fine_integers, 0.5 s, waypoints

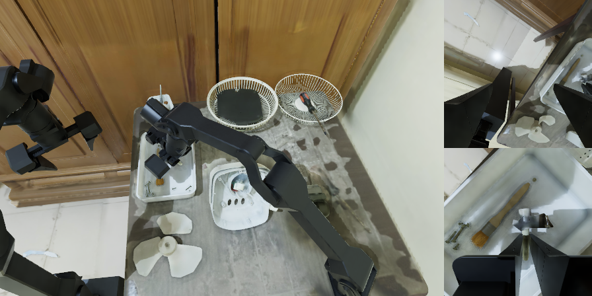R 378 101 42, 21 22 -95, 73 -68 0, 7. L 314 325 181, 7 0 -100, 53 -85 4, 86. Camera -61 -6 710, 57 -5 -82, -9 -100 0
37839,10067,4205,-27447,-11898,-4332,661,31358,32513,18131,29986,8677,981,8557

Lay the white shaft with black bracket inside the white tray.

37722,10088,2131,-27487,-11874,-4270,0,31377,32492,18112,29997,8656,969,8538
